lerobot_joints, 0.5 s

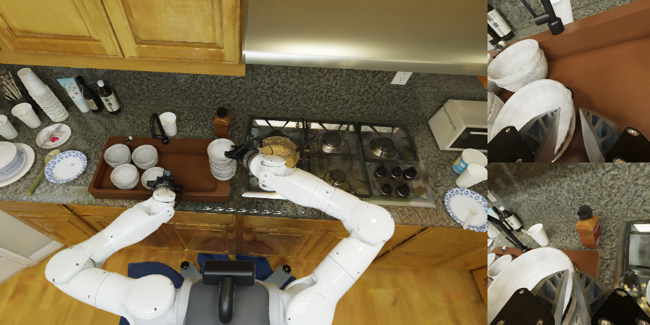R joints 28 -47 -17 -107 145 10 -38, 581 11 254, 74 45 -51, 31 -89 -33, 3. L joints 27 -16 -18 -122 -105 35 64, 540 320 64, 75 23 -61, 4 -95 -31, 23. Camera -81 -24 1113, 56 -1 -83, 2 -100 2
{"right_j1.pos": 28.0, "right_j2.pos": -47.1, "right_j3.pos": -16.9, "right_j4.pos": -106.8, "right_j5.pos": 144.8, "right_j6.pos": 10.4, "right_j7.pos": -37.9, "right_grip.pos": 3, "left_j1.pos": 26.8, "left_j2.pos": -16.5, "left_j3.pos": -18.2, "left_j4.pos": -122.1, "left_j5.pos": -104.7, "left_j6.pos": 34.8, "left_j7.pos": 64.3, "left_grip.pos": 28}

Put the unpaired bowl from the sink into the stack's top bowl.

{"right_j1.pos": 27.9, "right_j2.pos": -47.2, "right_j3.pos": -17.2, "right_j4.pos": -107.4, "right_j5.pos": 144.2, "right_j6.pos": 9.7, "right_j7.pos": -38.2, "right_grip.pos": 31, "left_j1.pos": 27.3, "left_j2.pos": -16.9, "left_j3.pos": -17.9, "left_j4.pos": -121.7, "left_j5.pos": -103.6, "left_j6.pos": 34.0, "left_j7.pos": 63.9, "left_grip.pos": 0}
